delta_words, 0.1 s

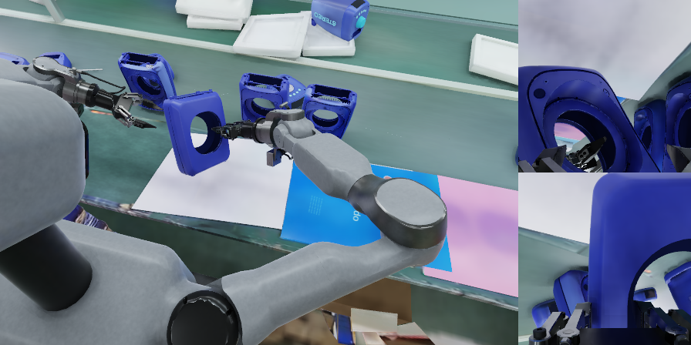R -121 694 610, -74 47 48, -66 -36 -66, 34. L -307 658 617, 90 43 -5, -2 15 99, 87. Camera 860, 1 84 54, 100 -1 0

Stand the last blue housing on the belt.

R right 12 up 18 away 8 tipaway 9 ccw 9 close 34 L right 24 up 11 near 36 tipaway 1 cw 12 tipright 5 open 1
